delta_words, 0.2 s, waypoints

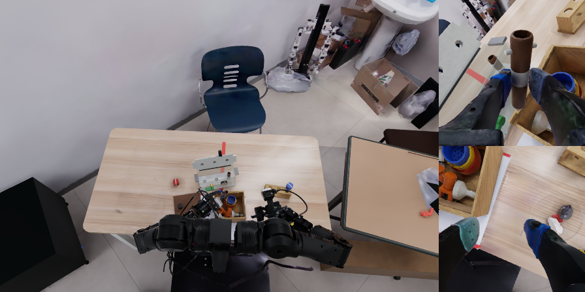R 192 1174 360, -30 85 42, 93 17 32, 44. L 23 1177 434, 70 21 68, 55 45 -70, 17. Camera 1324, 1 86 50, 100 -1 0

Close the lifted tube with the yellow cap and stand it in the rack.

R right 35 down 15 near 10 tipnear 3 cw 1 tipright 4 open 1 L right 0 close 14
